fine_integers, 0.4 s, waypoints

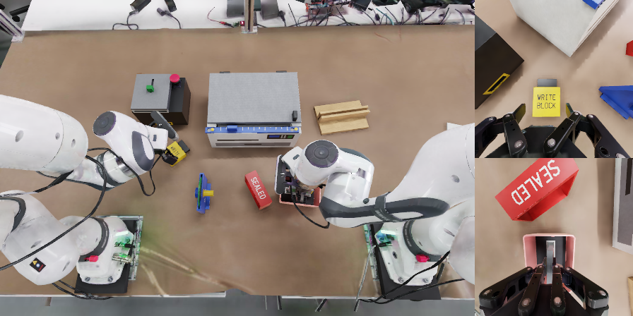R 161 -168 73, -3 -7 -100, 99 -14 -2, 12. L 315 320 60, 15 -18 -97, -77 -64 0, 85. Camera -14 35 938, 32 2 -95, 0 -100 -2
16107,-16846,7330,23501,20376,-1015,1227,31503,31956,5996,27407,-12807,3315,8480

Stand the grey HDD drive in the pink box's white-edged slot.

15852,-16958,7546,23442,20404,-963,0,31604,31930,5801,27435,-12815,3296,8477
